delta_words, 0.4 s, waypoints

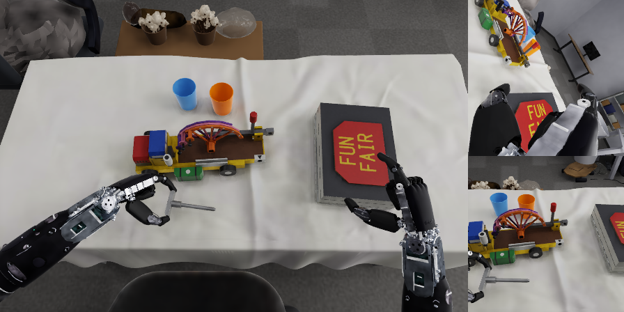R 256 571 213, -60 22 77, 38 -77 52, 99, tips 30 -24 143, 19 97 139, 2 26 75, -14 30 76, -32 34 79. L -149 704 202, 70 70 -13, 14 4 99, 59, tips -16 7 143, -6 88 138, 6 33 70, 22 35 69, 39 39 69. Camera 772, 0 91 42, 100 0 0

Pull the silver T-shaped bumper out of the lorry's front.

R right 0 tipaway 0 L right 125 down 19 near 19 tipaway 1 cw 2 tipleft 1 close 46t500500500i500500500
